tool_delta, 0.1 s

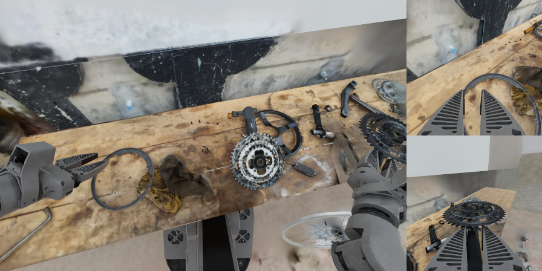R 504 464 179, 67 34 66, 71 0 -71, 33. L -304 526 189, 29 75 60, 90 -1 -43, 36. Camera 608, 2 89 46, 100 -2 0

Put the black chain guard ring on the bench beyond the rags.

R500500500500500500467 L496483495500501502505
